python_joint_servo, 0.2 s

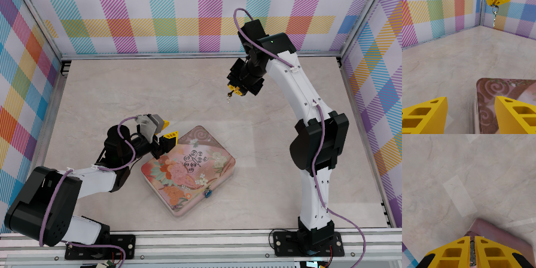R joints 22 120 127 -77 -13 55, 423 -102 203, 22 32 -92, -48 -79 -39, 4. L joints -20 82 22 48 30 3, 318 98 141, 62 -76 -19, -77 -64 6, 44. Camera -155 4 943, 49 0 -87, -1 -100 -1
right.servo_j([0.388, 2.099, 2.216, -1.351, -0.224, 0.962])
right.gripper.move(0.004)
left.servo_j([-0.353, 1.438, 0.379, 0.844, 0.518, 0.046])
left.gripper.move(0.044)

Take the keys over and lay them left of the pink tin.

right.servo_j([0.424, 2.108, 2.303, -1.397, -0.281, 1.155])
right.gripper.move(0.000)
left.servo_j([-0.466, 1.509, 0.485, 0.905, 0.413, 0.036])
left.gripper.move(0.037)
